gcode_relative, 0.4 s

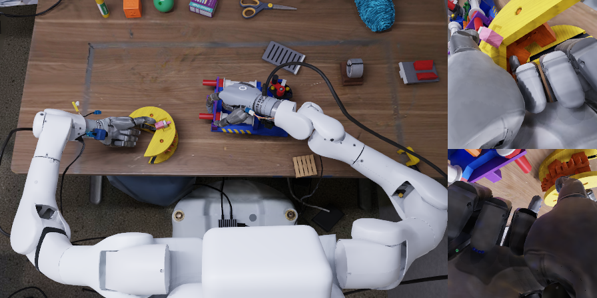R 429 72 154, -19 48 -86, -93 -36 0, 29, tips -57 -149 229, -55 -185 229, -25 -142 130, -7 -151 124, 12 -154 121. L 425 256 96, -15 -99 0, 0 0 -100, 52, tips -58 135 229, -60 199 228, -20 146 129, -1 148 123, 18 153 118. Camera -14 54 1279, 29 -1 -96, -2 -100 0

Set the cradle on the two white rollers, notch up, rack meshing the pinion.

T1 G91 G1 X0.0 Y0.0 Z0.0 A0.0 B0.0 C0.0 S31.7
T2 G91 G1 X-1.8 Y-9.3 Z0.2 A-0.1 B0.4 C0.0 S35.6
T2 M100 (thumb) 3.1 7.5 -1.2
T2 M100 (index) 3.5 -9.6 -0.6
